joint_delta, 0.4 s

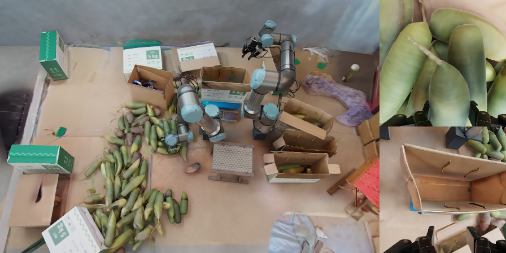R joints 79 -95 103 -86 -69 -11, 434 -64 470, -11 40 -91, 7 92 39, 50. L joints 193 -65 149 -177 -121 86, -70 529 129, 49 14 -86, -28 96 0, 55. Camera -949 364 2039, 45 0 -89, 0 -100 0

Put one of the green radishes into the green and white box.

R500500500500500500499 L519349480687501528460
